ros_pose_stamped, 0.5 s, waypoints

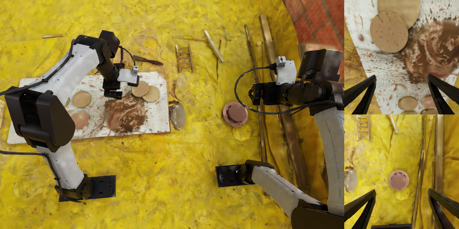R 273 -359 213, 46 -2 -89, 0 -100 2, 98. L 397 172 80, -3 -8 -100, -100 7 2, 97. Camera 59 -8 719, 30 -5 -95, -8 -100 2
right_pose: {position: {x: 0.2734, y: -0.3591, z: 0.2128}, orientation: {x: 0.971, y: 0.002, z: 0.237, w: 0.010}}
right_gripper: {position: 0.0976}
left_pose: {position: {x: 0.3971, y: 0.1722, z: 0.0797}, orientation: {x: 0.682, y: -0.731, z: 0.020, w: 0.036}}
left_gripper: {position: 0.0974}

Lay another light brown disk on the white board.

right_pose: {position: {x: 0.2738, y: -0.3588, z: 0.2124}, orientation: {x: 0.972, y: 0.002, z: 0.235, w: 0.010}}
right_gripper: {position: 0.0982}
left_pose: {position: {x: 0.4203, y: 0.1043, z: 0.0599}, orientation: {x: 0.608, y: -0.791, z: 0.029, w: 0.067}}
left_gripper: {position: 0.0982}
